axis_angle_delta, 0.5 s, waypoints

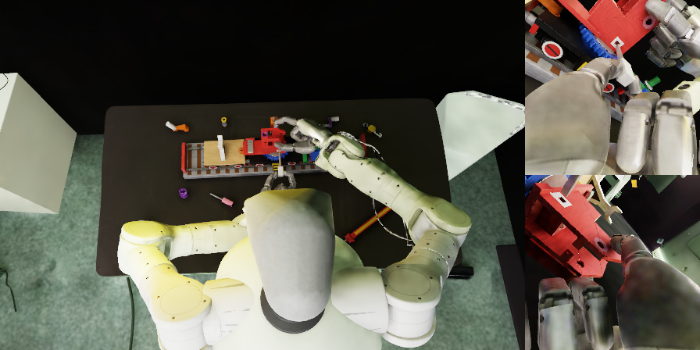R 504 -12 174, 0 94 -35, -100 1 2, 38, tips -34 -73 201, -31 -119 201, -15 -76 99, 4 -80 92, 22 -87 79. L 408 -16 111, 99 -4 17, -5 -100 1, 14, tips -31 92 191, -30 114 190, -12 79 97, 5 80 91, 24 86 80. Camera 3 52 1301, 32 -1 -95, -7 -100 -1

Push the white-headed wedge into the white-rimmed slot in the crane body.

right position: 0.0 0.0 0.0; gripper: 2.6; thumb: 0.0 0.1 0.0; index: 0.0 0.0 0.0; middle: 0.0 0.0 0.0; ring: 0.0 0.0 0.0
left position: 0.5 0.0 0.1; rotation: -0.89 0.03 -0.45 0.9; gripper: 0.0; thumb: 0.0 0.0 0.0; middle: 0.0 0.0 0.0
